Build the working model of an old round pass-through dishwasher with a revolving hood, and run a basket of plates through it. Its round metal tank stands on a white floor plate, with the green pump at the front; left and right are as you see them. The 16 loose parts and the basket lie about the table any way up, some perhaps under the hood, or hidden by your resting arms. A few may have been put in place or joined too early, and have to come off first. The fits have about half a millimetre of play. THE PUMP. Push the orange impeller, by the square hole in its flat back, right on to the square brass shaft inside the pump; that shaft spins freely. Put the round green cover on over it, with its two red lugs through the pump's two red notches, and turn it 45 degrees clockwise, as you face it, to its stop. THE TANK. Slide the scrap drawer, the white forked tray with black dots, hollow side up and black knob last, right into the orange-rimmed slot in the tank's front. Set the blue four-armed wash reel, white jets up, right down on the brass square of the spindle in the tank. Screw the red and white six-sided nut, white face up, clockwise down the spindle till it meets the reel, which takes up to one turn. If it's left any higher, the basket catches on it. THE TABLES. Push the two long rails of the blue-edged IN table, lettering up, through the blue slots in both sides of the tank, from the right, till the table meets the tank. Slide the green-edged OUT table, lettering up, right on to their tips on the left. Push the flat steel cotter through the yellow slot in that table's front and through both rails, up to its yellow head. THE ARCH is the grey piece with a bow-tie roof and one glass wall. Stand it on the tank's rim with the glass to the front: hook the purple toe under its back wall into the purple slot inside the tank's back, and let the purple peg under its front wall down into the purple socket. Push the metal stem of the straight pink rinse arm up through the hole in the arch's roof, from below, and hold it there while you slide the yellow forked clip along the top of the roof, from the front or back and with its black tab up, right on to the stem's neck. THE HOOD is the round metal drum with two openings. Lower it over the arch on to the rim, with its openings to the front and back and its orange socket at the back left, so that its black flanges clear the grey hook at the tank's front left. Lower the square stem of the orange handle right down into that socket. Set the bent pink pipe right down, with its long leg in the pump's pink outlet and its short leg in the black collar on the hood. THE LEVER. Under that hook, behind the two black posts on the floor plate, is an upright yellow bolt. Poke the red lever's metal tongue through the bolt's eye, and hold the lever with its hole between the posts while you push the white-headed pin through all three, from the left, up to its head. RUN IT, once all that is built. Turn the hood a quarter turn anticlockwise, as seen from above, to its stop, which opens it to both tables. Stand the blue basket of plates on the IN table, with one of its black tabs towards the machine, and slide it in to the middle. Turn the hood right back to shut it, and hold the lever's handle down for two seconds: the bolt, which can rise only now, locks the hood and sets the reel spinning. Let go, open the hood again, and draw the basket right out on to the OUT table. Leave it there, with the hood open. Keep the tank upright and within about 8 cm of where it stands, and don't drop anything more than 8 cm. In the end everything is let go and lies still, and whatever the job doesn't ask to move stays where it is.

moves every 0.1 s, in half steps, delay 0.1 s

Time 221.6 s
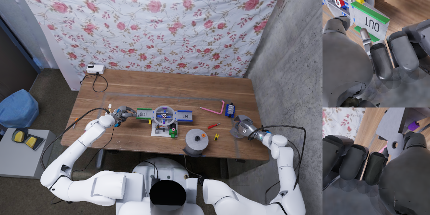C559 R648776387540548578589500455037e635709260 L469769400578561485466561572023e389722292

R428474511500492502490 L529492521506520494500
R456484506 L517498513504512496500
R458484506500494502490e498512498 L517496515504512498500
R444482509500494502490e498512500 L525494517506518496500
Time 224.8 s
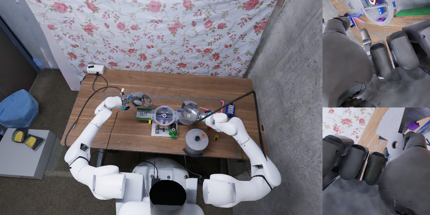C559 R554757404520550584597502476037e629722294 L492763414570555455519548586023e404731318

R450494508500494500490
R441498513498494500490
R422496512498492502490
R454496510
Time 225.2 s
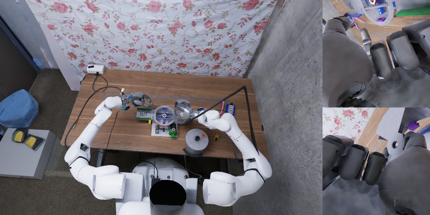C559 R543756406516551585598502480037e624726304 L492763414570555455519548586023e404731318

R454500508496492500490
R442506511496490500490
R424504512496490502490
R454504508496494500490
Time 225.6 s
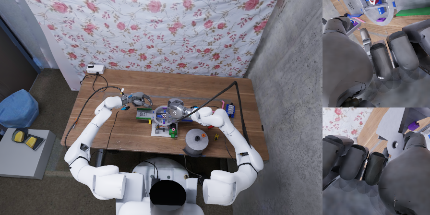C559 R533757407512552584599502485037e619729311 L492763414570555455519548586023e404731318

R458504508498494500490
R456508510498492500490e482492533
R450510506496492500490e482490533
R462506510498494500490
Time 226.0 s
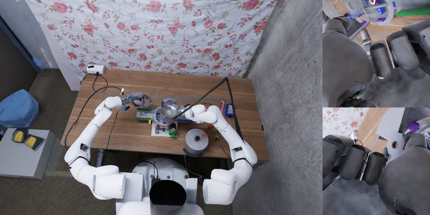C559 R522758409507555583600502490037e613730319 L492763414570555455519548586023e404731318

R470502505
R484510505
R492516504
R496518500
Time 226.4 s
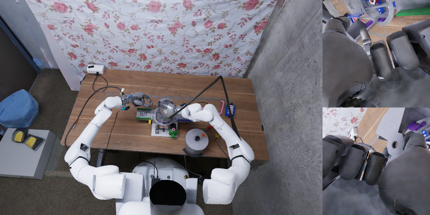C559 R518760410505555583600503493037e611729322 L492763414570555455519548586023e404731318

R496518498
R496516498
R496516500498498500490
R496516500
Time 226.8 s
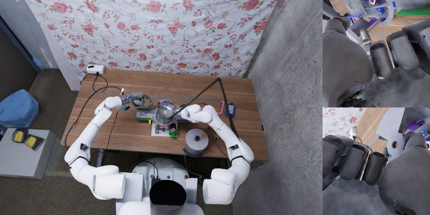C559 R517763410504555583600503493037e611730321 L492763414570555455519548586023e404731318

R498508502
hold
hold
hold
hold
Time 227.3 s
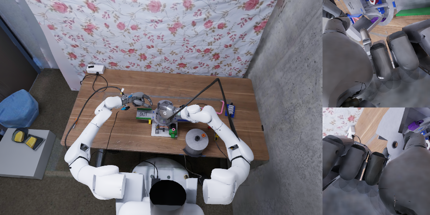C559 R517765410504556583600502494037e610731321 L492763414570555455519548586023e404731318

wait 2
R500506498
R498512496502498500490
R498512494
R502514494
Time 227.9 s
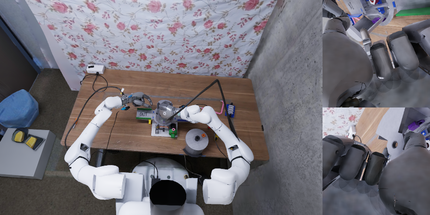C559 R516765410503555583600503494037e610731320 L492763414570555455519548586023e404731318

R502512498
R504512498
R502508498
R504504500
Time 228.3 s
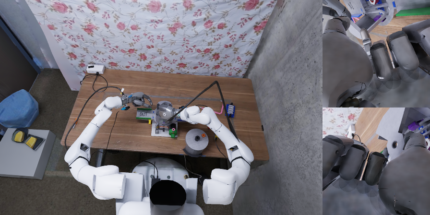C559 R516767409503555584600503495037e611732320 L492763414570555455519548586023e404731318

R504502500
R504502500
R504502500
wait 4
R500502500498500502490
hold
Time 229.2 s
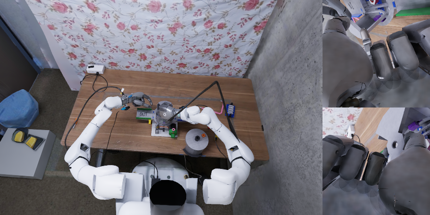C559 R517767409503555583600503495037e611732320 L492763414570555455519548586023e404731318

hold
hold
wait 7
R502500502502502498490
R502500504
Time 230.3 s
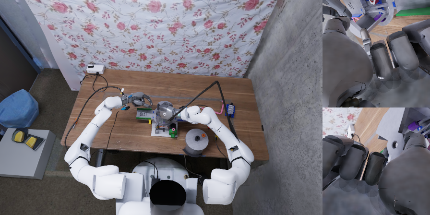C559 R517768410503556583600503494037e611732320 L492763414570555455519548586023e404731318

R498500506
R498500508
R498498508
R498498508
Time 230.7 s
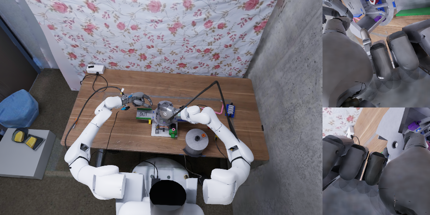C559 R517768411504555583600503493037e611732320 L492763414570555455519548586023e404731318

R496498510
R499498512
R500498508
R500498506
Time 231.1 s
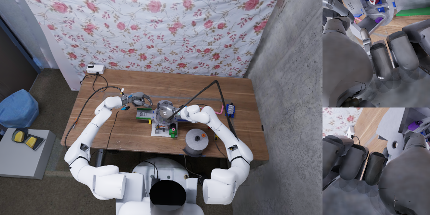C559 R517768412504556583600503494037e610731321 L492763414570555455519548586023e404731318

R500498504
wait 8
R500504500
R500506498504500500490
R500508496506500500490
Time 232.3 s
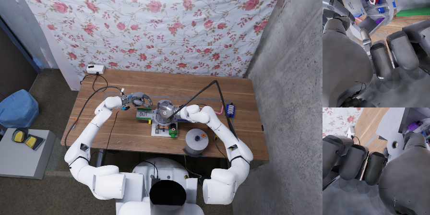C559 R517768412504555584600503494037e610732321 L492763414570555455519548586023e404731318

R502508494506500500490
R502508496506500500490
R500508496
R500510496504502500490
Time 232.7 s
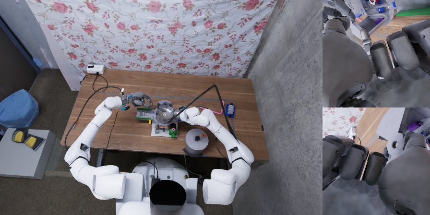C559 R517769411504551586600502494037e611733318 L492763414570555455519548586023e404731318

R502510496504500500490
R502510494
R502510496
R502510496
